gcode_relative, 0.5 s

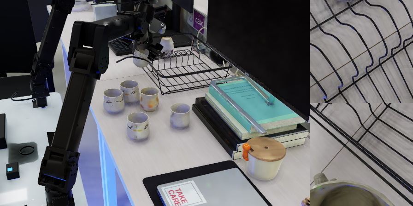R 371 177 162, 31 67 -68, 66 -66 -35, 62. L 466 351 176, 40 5 -92, 83 -45 34, 87. Camera -10 -1026 674, 29 82 -50, 94 -33 0

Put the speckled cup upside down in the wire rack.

T1 G91 G1 X11.2 Y-6.7 Z14.3 A15.1 B6.3 C-2.7 S45.9
T2 G91 G1 X-51.4 Y-35.4 Z37.7 A-17.9 B-0.1 C-1.0 S87.5
